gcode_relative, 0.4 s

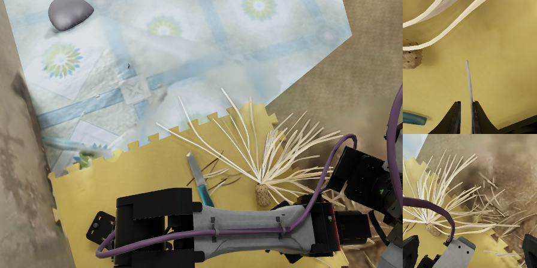R 270 -206 303, 46 -1 -89, 0 -100 1, 90. L 154 -142 86, 1 0 -100, -55 -84 -1, 10. Camera 63 3 805, 30 14 -94, 41 -91 0

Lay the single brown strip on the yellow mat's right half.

T2 G91 G1 X-4.7 Y-71.4 Z-27.6 A0.0 B0.0 C-0.2 S0.0
